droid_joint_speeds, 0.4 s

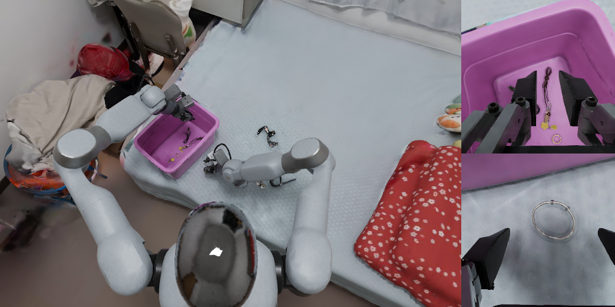R joints 19 75 -101 86 112 -4 28, 515 60 44, 45 35 -82, 62 -79 0, 83. L joints -38 -56 94 -67 -77 27 32, 665 146 236, 28 -41 -86, -84 -54 -2, 24. Camera -29 -13 1337, 42 -2 -91, 1 -100 2

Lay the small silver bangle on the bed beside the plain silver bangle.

[0.00, 0.00, 0.00, 0.00, 0.00, 0.00, 0.00, 0.15, 0.00, 0.00, 0.00, 0.00, 0.00, 0.00, 0.00, 0.76]
